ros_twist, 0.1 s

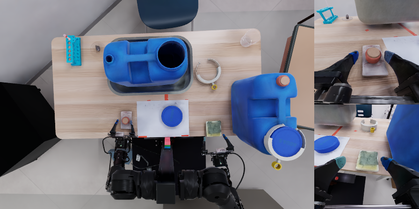R 96 -249 81, 93 11 -36, 12 -99 2, 93. L 187 242 32, 96 -9 -25, -10 -100 -1, 68. Camera 304 0 1214, -2 5 -100, -3 -100 -4

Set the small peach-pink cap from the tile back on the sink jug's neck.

right_twist: {linear: {x: 0.095, y: 0.108, z: -0.009}, angular: {x: -0.07, y: -0.11, z: 0.70}}
right_gripper: {position: 0.094}
left_twist: {linear: {x: -0.006, y: 0.002, z: -0.003}, angular: {x: 0.00, y: 0.00, z: 0.00}}
left_gripper: {position: 0.068}
